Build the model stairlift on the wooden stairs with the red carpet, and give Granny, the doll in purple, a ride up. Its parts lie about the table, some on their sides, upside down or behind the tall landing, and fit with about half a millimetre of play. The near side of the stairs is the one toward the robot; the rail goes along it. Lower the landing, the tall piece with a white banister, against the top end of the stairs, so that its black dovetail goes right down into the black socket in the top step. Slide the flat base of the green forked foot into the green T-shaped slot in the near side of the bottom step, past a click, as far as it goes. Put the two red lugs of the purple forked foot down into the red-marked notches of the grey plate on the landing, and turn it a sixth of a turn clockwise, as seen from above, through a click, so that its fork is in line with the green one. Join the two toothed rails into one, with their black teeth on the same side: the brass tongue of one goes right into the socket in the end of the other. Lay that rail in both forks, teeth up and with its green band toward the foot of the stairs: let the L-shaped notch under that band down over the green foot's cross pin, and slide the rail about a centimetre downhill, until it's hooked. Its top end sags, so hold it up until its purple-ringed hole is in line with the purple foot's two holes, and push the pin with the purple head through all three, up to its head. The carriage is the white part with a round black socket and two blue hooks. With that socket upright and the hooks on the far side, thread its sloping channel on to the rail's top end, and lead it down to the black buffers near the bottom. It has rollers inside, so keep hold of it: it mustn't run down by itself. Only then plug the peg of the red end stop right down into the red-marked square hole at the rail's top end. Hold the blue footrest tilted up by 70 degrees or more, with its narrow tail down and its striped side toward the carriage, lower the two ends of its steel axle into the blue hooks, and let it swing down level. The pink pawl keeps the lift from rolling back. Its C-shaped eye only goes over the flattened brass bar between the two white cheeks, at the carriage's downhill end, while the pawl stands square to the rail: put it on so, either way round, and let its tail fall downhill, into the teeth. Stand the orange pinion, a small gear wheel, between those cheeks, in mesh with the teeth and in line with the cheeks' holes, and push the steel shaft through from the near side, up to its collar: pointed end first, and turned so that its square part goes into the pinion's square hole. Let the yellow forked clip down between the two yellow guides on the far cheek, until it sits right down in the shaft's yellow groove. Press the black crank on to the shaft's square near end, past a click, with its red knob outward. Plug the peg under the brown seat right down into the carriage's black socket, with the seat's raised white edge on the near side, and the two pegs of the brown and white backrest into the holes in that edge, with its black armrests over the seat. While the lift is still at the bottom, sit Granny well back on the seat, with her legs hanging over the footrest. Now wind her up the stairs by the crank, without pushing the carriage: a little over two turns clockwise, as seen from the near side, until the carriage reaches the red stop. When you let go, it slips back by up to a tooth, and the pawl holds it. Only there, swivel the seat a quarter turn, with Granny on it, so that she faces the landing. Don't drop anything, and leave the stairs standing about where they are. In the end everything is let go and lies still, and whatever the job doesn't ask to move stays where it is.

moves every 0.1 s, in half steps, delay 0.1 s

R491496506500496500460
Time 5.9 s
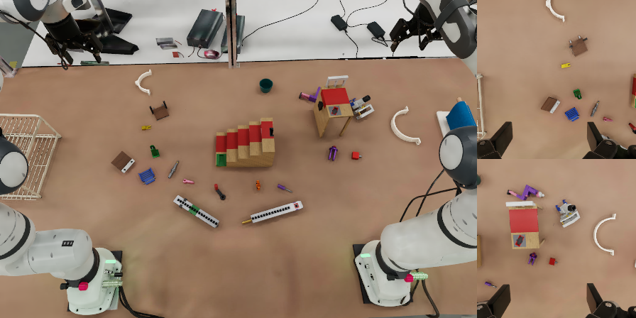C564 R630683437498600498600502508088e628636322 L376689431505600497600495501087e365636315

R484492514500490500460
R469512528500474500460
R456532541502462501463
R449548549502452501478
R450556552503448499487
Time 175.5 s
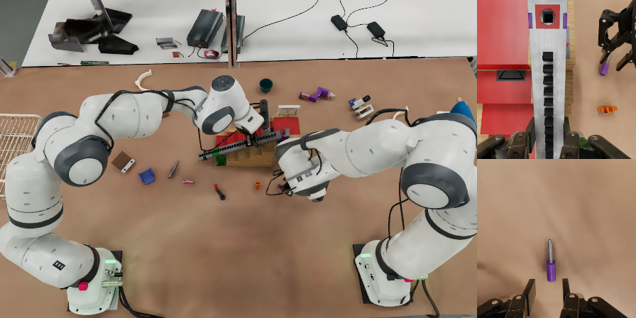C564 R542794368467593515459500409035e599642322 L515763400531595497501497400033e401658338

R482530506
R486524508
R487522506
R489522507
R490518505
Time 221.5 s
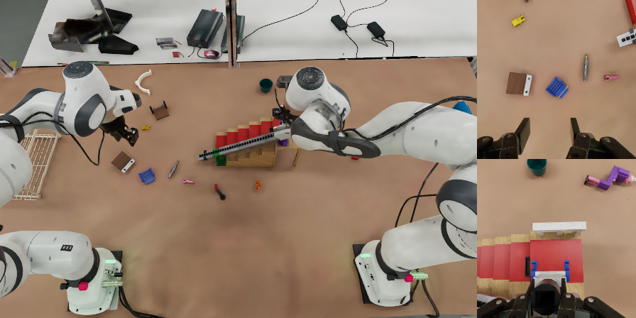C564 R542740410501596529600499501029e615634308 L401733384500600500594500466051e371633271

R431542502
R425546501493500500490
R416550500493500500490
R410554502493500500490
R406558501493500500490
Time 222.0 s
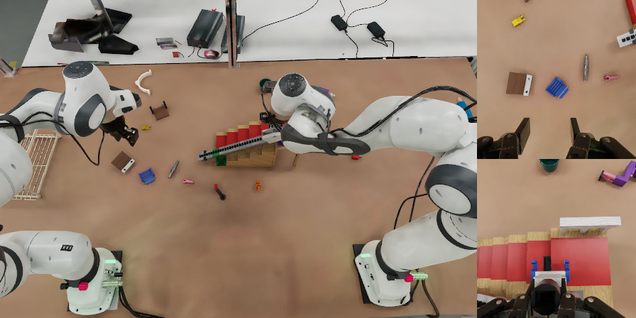C564 R530747410501596529600499501029e611637317 L401733384500600500594500466051e371633271

R403558502493500500490
R404558500493502500490
R406558501494502499490
R407556502494502499490
R407556502494502499490
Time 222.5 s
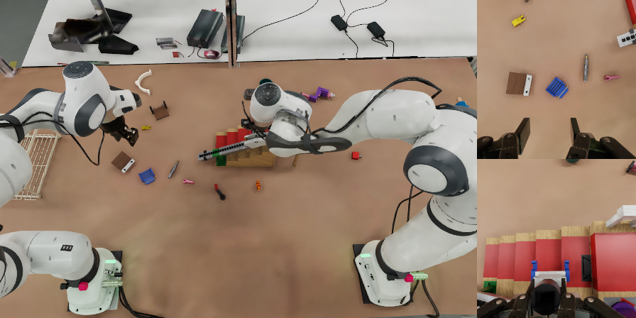C564 R515756410499596529600500502029e605643329 L401733384500600500594500466051e371633271

R407556502494504499490
R407556502496504500490
R407556502496504500490
R409556503
R409556503496504500490
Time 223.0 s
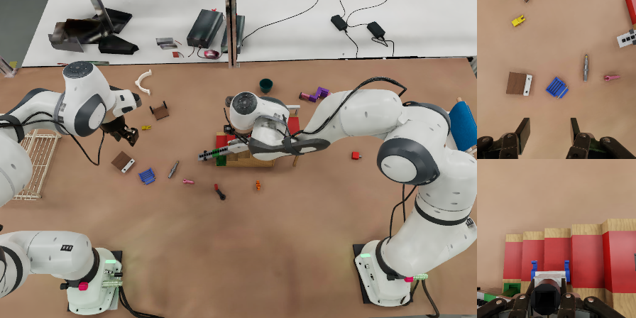C564 R498766409499596529600500503029e594653338 L401733384500600500594500466051e371633271

R409556503496504500490
R412552503
R416550503496504500490
R430542504
R440536503497504498490
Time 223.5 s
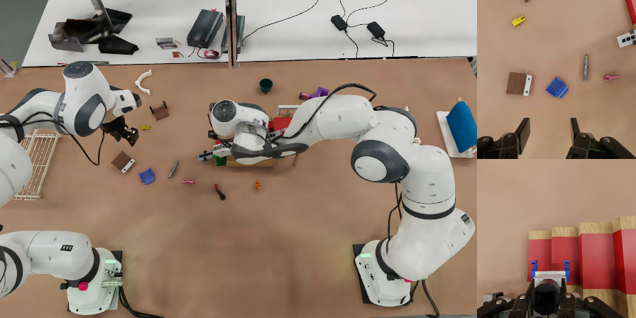C564 R483775409498596529600501502029e584664342 L401733384500600500594500466051e371633271

R451530503497504498490
R458526503497504498490
R467522504495504497490
R472518504495504497490
R476516504494504499490
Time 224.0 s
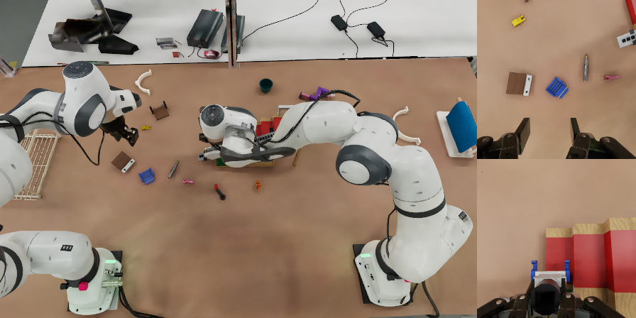C564 R475779409498596529600501502029e578671343 L401733384500600500594500466051e371633271

R481514505
R484512504
R488510504
R486508503
R483508501496502500490
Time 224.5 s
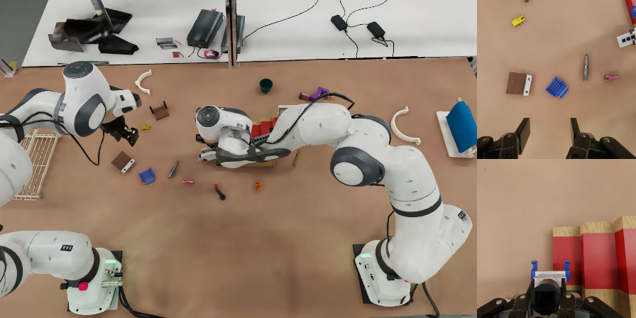C564 R473780409498596529600501502029e576674344 L401733384500600500594500466051e371633271

R490506501
R496504502
R496504502
R496504502
R496504502
R496504502
R496504502
R497504501
R496504500
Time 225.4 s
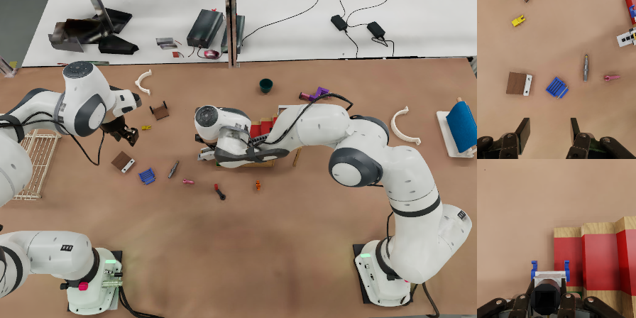C564 R472781410499596529600501501029e576675344 L401733384500600500594500466051e371633271

R497504498
R497502498
R497502498
R497502498
R497502498
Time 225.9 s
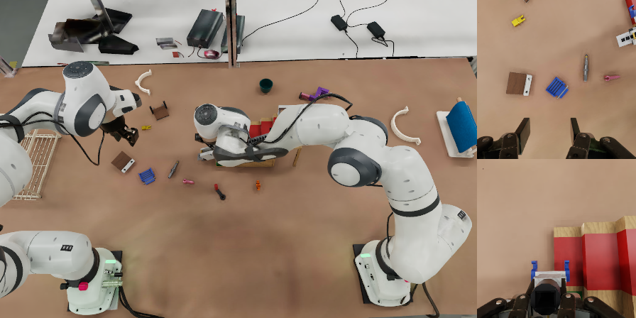C564 R472781410499596528600501501029e575676344 L401733384500600500594500466051e371633271

R497502498
R498500499500500500524
R498500499500500500524
R499498497500500500524
R499494497500500500517
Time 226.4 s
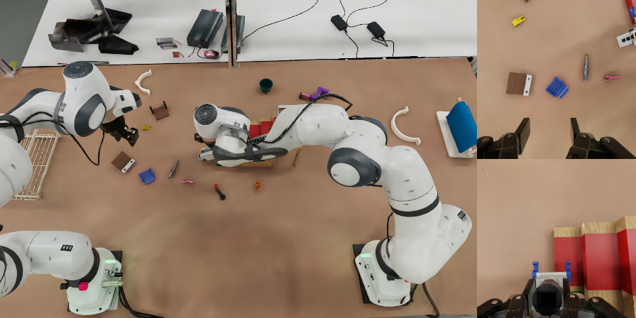C564 R472781410499596527600501501042e575676344 L401733384500600500594500466051e371633271

R503478495
R505462491
R508440484
R513422478
R520396470
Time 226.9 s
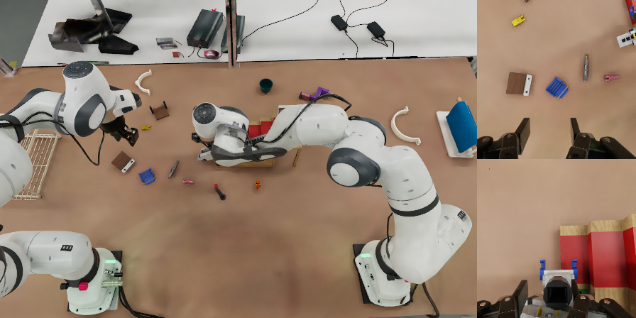C564 R469778409497596527600503500053e575675344 L401733384500600500594500466051e371633271

R525378466
R527382467503498495500
R531396468503498495500
R545406471503502495500
R561414476503506495500
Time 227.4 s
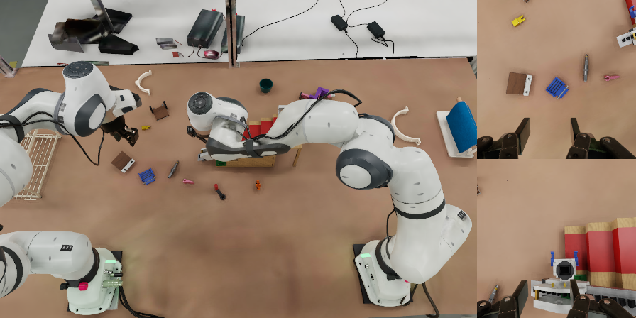C564 R468760405496596526600504500053e578667340 L401733384500600500594500466051e371633271

R593412482500514496500
R622406485499520497500
R651402491498528499500
R631426488501522498500
R641426483501526498500
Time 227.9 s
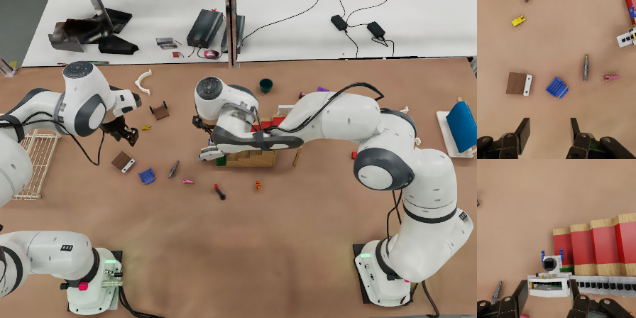C564 R479745406496597524599506491053e586657335 L401733384500600500594500466051e371633271

R636440477500528500500
R637448478499530502500
R640450482499530502500
R613466484502524501500
R613472484503526499500
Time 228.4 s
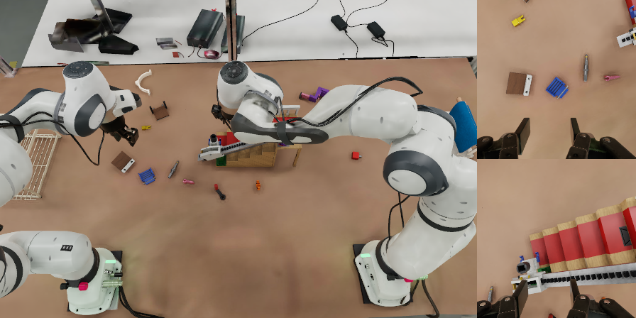C564 R494736405497598521597507479053e596646329 L401733384500600500594500466051e371633271

R615478483502528501500
R627480484501532503500
R611482488502526501500
R618486490504528500500
R624490489502530501500
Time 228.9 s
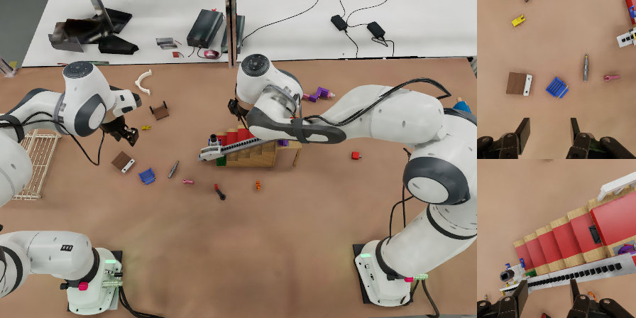C564 R508732405498598519593509465053e604640322 L401733384500600500594500466051e371633271

R636492489501534503500
R617494489502528501500
R621492489503530502500
R623494486503532502500
R633496485502536501500
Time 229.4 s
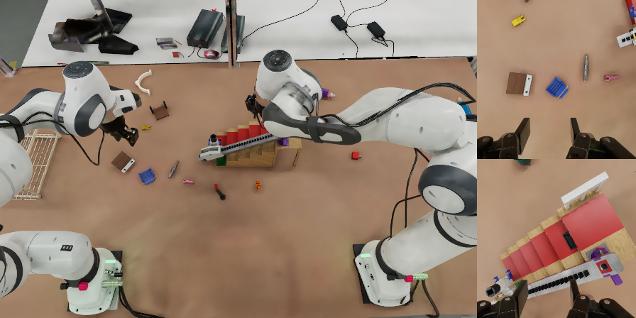C564 R521732405498599517588510453053e609637316 L401733384500600500594500466051e371633271

R616496486502530501500
R619494486502532501500
R623494483502534501500
R634496483501538503500
R614496482502530501500
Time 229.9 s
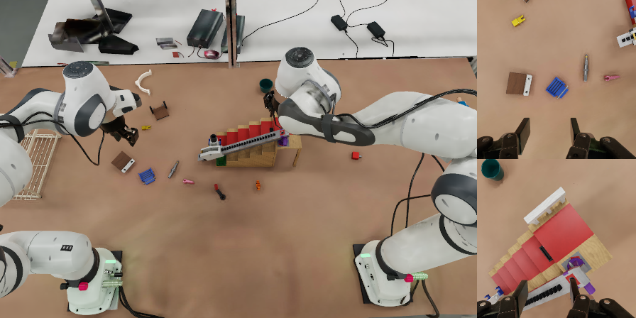C564 R535732406499599514579510439053e614634309 L401733384500600500594500466051e371633271

R616496482502532501500
R619496481502534501500
R629498480501538503500
R610498480502530501500
R614496478502532501500
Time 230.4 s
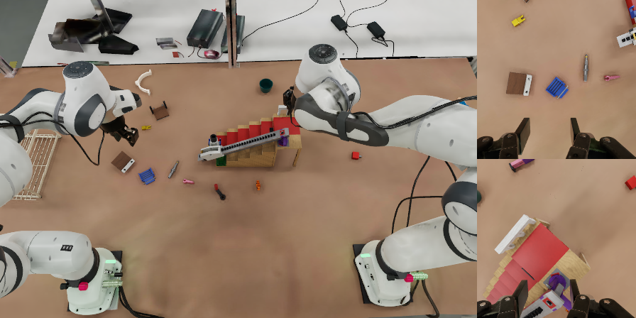C564 R550732406499599512568510427053e618633303 L401733384500600500594500466051e371633271

R617496477501534503500
R629498476499538502500
R609498475499532502500
R613500472500534500500
R615502469497536501500
